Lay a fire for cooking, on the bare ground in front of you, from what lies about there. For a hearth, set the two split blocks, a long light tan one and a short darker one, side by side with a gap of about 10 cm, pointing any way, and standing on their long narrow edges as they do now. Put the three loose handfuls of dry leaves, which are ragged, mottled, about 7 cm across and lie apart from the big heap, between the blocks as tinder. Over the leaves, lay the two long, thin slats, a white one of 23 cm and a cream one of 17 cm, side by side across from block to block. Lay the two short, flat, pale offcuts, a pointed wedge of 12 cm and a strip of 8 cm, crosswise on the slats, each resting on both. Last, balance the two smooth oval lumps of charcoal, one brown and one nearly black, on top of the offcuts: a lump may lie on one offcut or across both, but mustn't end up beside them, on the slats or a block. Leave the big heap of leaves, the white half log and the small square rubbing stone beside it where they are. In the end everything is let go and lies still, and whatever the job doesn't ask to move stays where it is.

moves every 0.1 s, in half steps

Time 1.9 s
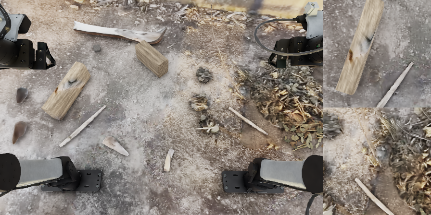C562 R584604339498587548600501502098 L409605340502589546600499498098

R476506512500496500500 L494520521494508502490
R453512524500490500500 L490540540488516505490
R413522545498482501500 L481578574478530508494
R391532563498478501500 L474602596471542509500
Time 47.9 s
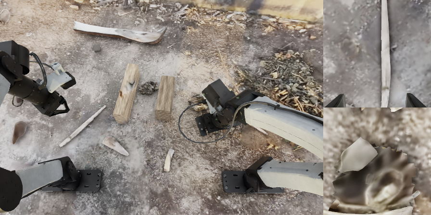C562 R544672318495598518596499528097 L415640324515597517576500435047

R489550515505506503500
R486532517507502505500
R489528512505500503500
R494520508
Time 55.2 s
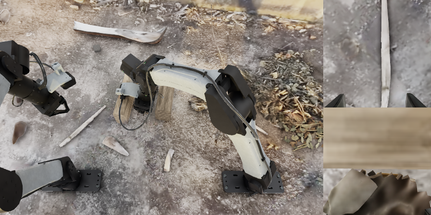C562 R478671340480598502515501599058 L415640324515597517576500435047

R498522501
R500522500
R502522499
R502522499
R502522499
R503520497
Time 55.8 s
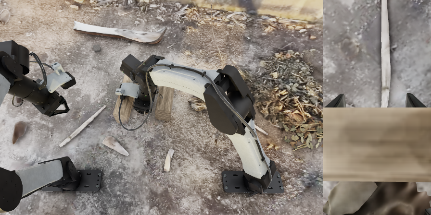C562 R478672340480598502515501599058 L415640324515597517576500435047

R503514497
R502504499
hold
hold
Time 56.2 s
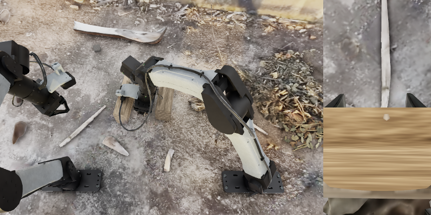C562 R478674340481598501515502599058 L415640324515597517576500435047

R502500499502500499514
R502500499502500499514
R503500500500500500509
hold
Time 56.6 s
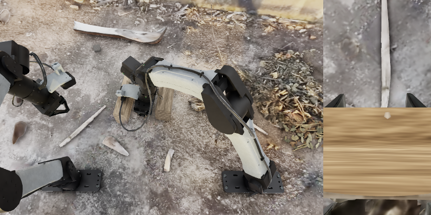C562 R478674340481598501515502599071 L415640324515597517576500435047

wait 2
R498474501
R498452501
R498428501
R497410503
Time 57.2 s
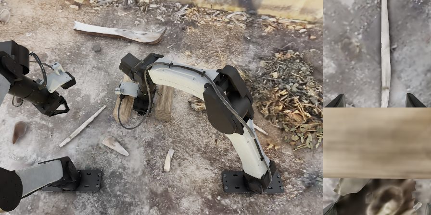C562 R478669340481598501515502599071 L415640324515597517576500435047

R502398499
R508390494
R540384492498530494500
R572384489494560490500
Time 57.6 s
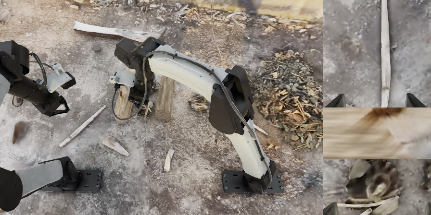C562 R477655341480598503520501598071 L415640324515597517576500435047

R619412486491594487515
R648426492495618488515
R669452498502632493520
R665474506509638495513
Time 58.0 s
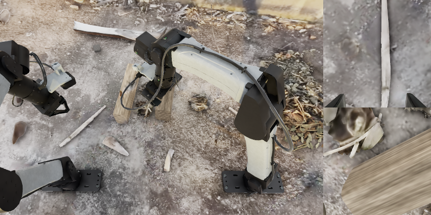C562 R500648337491600505567502574094 L415640324515597517576500435047

R654498511514640498507
R640512517521640503500
R624522523525632505500
R611524526528622508500
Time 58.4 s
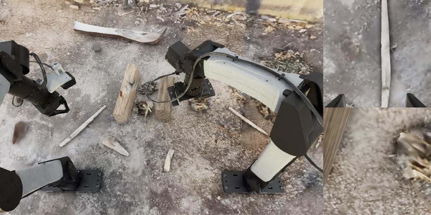C562 R524654335502599511598496518097 L415640324515597517576500435047

R580518529529592509500
R560516528525566508500
R530500527522540507500
R514488525520522504500
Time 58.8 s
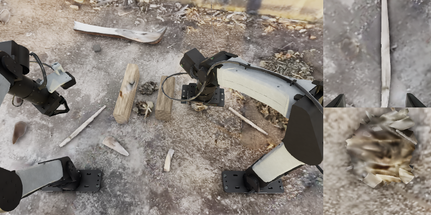C562 R533659336505599516599497486097 L415640324515597517576500435047

R505480522515512503500
R504478517514508501500
R506478513511506501500
R508478512510506499500
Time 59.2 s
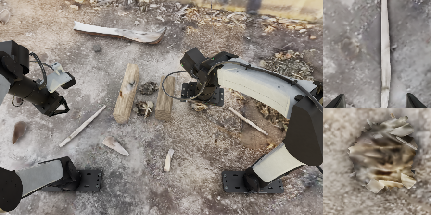C562 R533658338504598519599499483097 L415640324515597517576500435047

R506482508507504499500
R505488506504502499500
R504494505
R501496504
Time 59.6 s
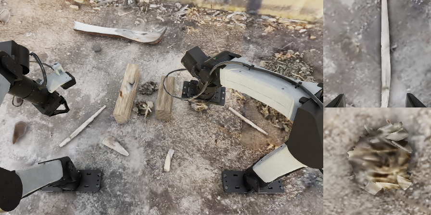C562 R533657339505598521598499482097 L415640324515597517576500435047

R500496503
R498496501
hold
hold
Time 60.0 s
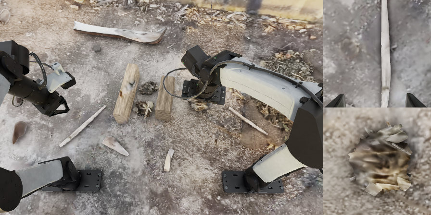C562 R533657339505598522598499482097 L415640324515597517576500435047

hold
hold
hold
R503514516500496500500
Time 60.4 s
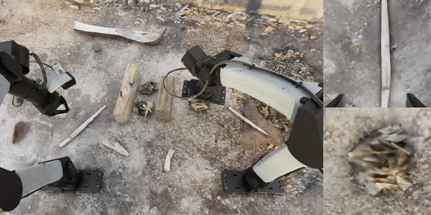C562 R534657339505598521598499482097 L415640324515597517576500435047

R506526535500492500500
R505556543500488500500
R501584544500484500500
R494600526498486501500
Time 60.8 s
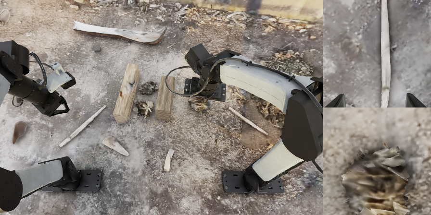C562 R536662345505597523599498484097 L415640324515597517576500435047

R492604509497488503500
R488584505498492504500
R487566506501494504500
R487550506501496504500
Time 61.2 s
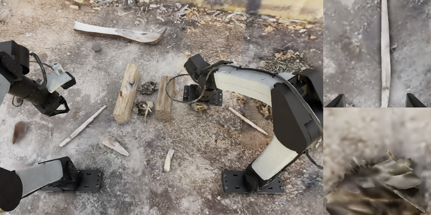C562 R536673346505597523599498487097 L415640324515597517576500435047

R488548502
R492540496
R495536494496496501500
R497530490496496501495
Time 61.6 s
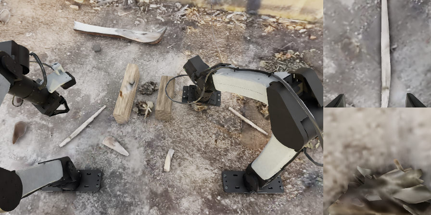C562 R535675347504597525599499487096 L415640324515597517576500435047

R497528490494496502495
R498528488493496501490
R498526488493496501490
R498524488494498500490
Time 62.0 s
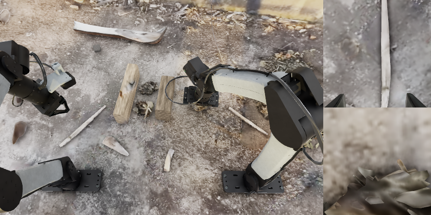C562 R535677346503597523599499488084 L415640324515597517576500435047

R499516490496498501490
R497506497498500501490
R502504496499500498490
R502504496499500498490
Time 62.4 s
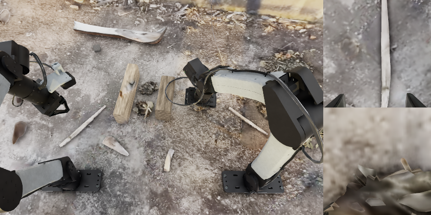C562 R535678346502597523599500488071 L415640324515597517576500435047

R502504496499500498490
R503504495499500498490
R503504495497500500490
R503504495497500500490
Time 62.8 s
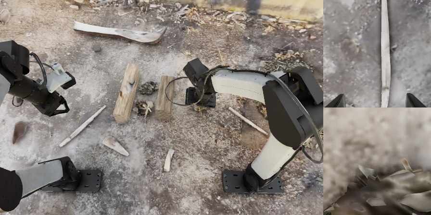C562 R535678346503597523599500488068 L415640324515597517576500435047

R500504494497500500495
R502480493497500500495
R503456495497498500495
R490414498495474497505
